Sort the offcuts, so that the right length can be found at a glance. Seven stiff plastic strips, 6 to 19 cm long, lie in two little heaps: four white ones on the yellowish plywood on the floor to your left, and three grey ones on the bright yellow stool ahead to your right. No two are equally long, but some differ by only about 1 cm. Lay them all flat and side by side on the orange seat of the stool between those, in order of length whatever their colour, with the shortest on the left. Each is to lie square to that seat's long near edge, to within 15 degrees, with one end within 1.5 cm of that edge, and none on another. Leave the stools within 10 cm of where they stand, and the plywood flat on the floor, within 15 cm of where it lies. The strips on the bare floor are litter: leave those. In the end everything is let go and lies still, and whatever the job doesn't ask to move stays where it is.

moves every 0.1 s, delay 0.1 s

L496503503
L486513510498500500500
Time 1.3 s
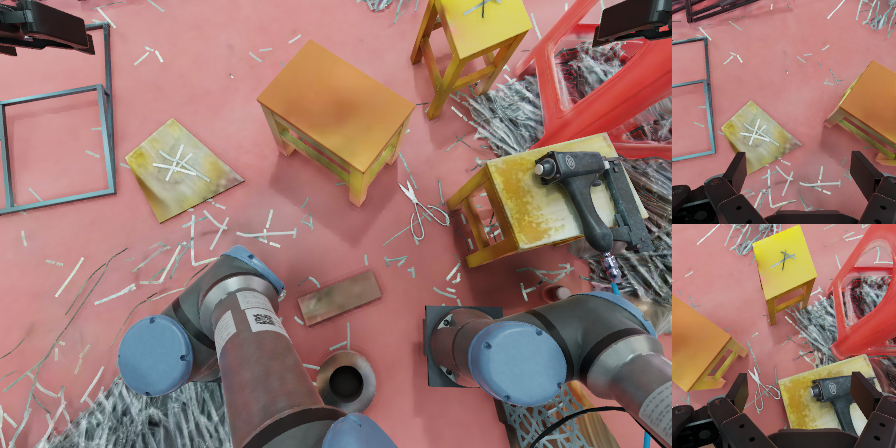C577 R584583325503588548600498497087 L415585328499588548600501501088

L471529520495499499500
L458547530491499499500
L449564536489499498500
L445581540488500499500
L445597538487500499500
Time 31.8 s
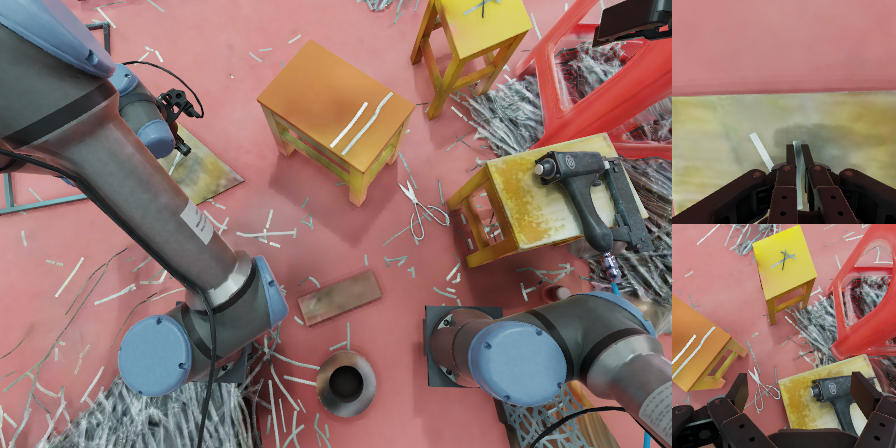C577 R584583325503588548600498497087 L389722362500600499574500433007

L558419528
L570407523501498500500
L578400514
L581400502500498500500
L577406491
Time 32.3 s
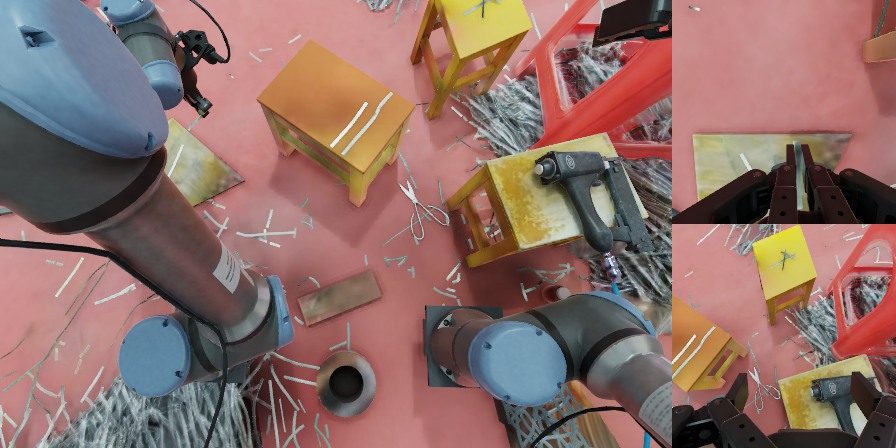C577 R584583325503588548600498497087 L418684370500600500576500435007

L568418483500498500500
L553436481
L534459486
L515482494
L503495499
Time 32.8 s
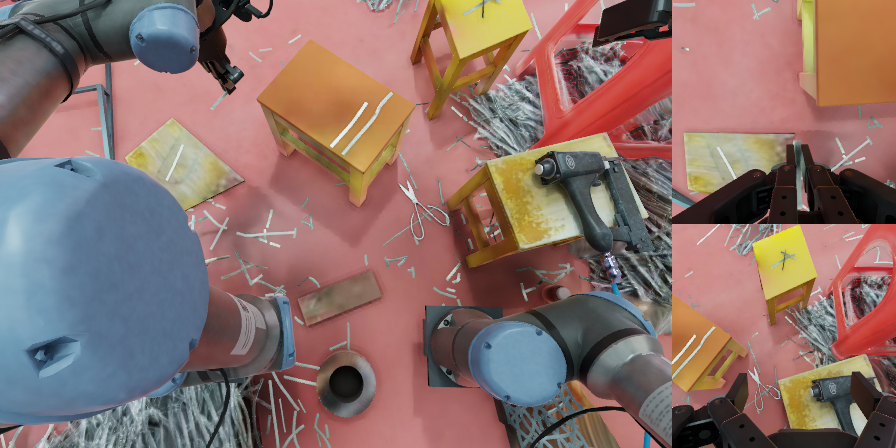C577 R584583325503588548600498497087 L442654363500600500577500436007

hold
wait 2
L522505505
L572516512500499500500
L621527512
L617527505500498500500
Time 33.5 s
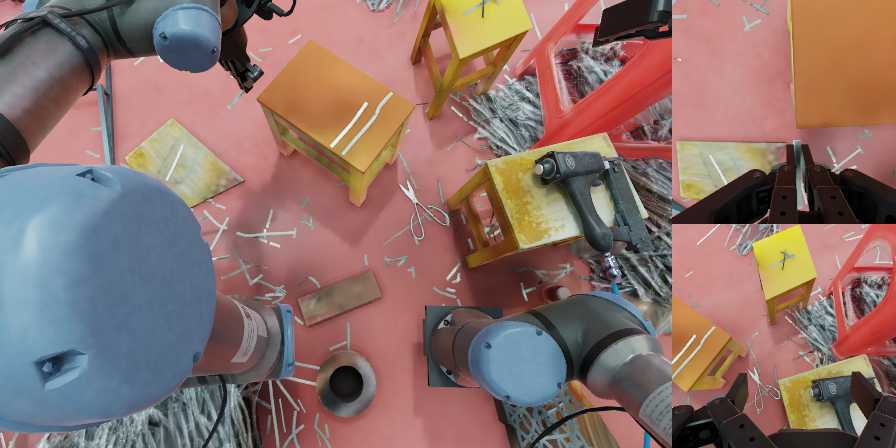C577 R584583325503588548600498497087 L457656364500600500577500437007

L565516499
L518506499
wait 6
L500503500
L500506500
L500508500
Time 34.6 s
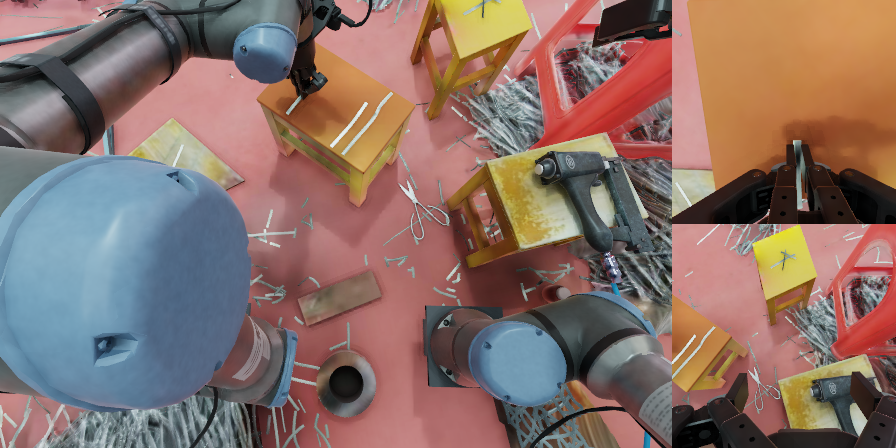C577 R584583325503588548600498497087 L480662364500600500578500438007

L500507500
L500506500
L500505500
L500504500
L500502500
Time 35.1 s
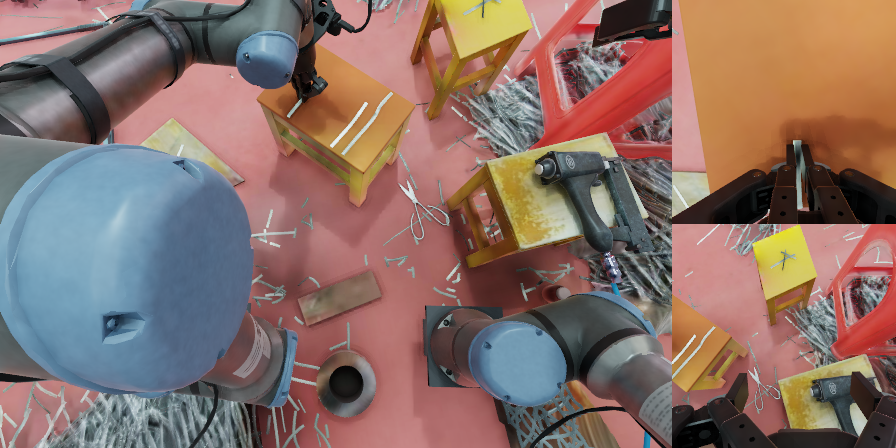C577 R584583325503588548600498497087 L480665364500600500578500438007

L500501500500500500508
L500501500500500500508
L500498500500500500507
L500496500
L500490500
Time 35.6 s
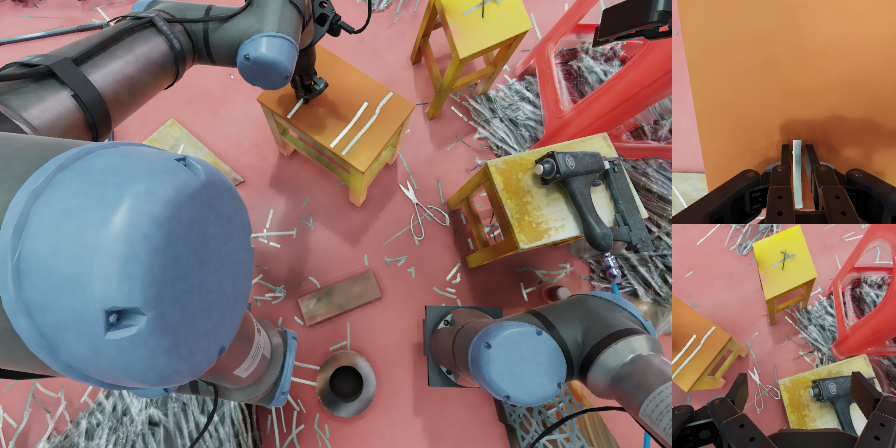C577 R584583325503588548600498497087 L480665364500600500578500438015

L501484501
L501485501
L501491500
L500496500
L500497500
